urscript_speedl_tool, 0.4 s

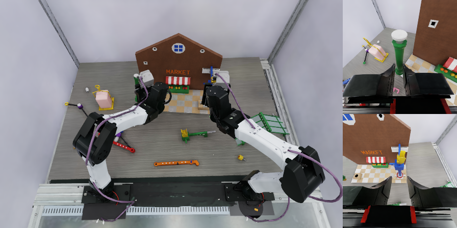R 162 743 533, 7 31 95, 100 2 -8, 46. L -173 812 596, -55 21 81, 84 14 53, 19. Camera 966, -2 87 50, 100 2 0

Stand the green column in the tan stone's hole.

speedl(in_tool([0.000, 0.000, 0.000, 0.00, 0.00, 0.00]), a=5) # right
rq_move(118) # right
speedl(in_tool([-0.031, 0.031, 0.008, -0.03, 0.04, -0.12]), a=5) # left
rq_move(255) # left
